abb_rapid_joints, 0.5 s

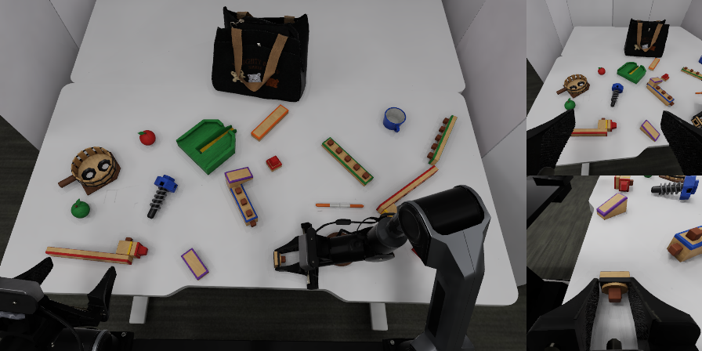R joints 16 122 -30 -75 -58 1, 195 -46 18, -6 86 -51, 100 7 0, 34. L joints -4 -1 -31 -4 62 1, 108 286 268, 87 -10 -49, -11 -99 3, 101. Camera -3 -9 848, 44 1 -90, 3 -100 0
T_ROB_R: MoveAbsJ [15.7,121.9,-30.4,-74.8,-57.8,0.8], vmax, fine, tool0;
T_ROB_R: g_MoveTo 34.1;
T_ROB_L: MoveAbsJ [-4.2,-1.0,-31.4,-3.7,62.5,0.6], vmax, fine, tool0;
T_ROB_L: g_MoveTo 100.6;

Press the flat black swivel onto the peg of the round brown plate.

T_ROB_R: MoveAbsJ [15.7,122.2,-30.5,-74.8,-58.2,0.5], vmax, fine, tool0;
T_ROB_R: g_MoveTo 23.9;
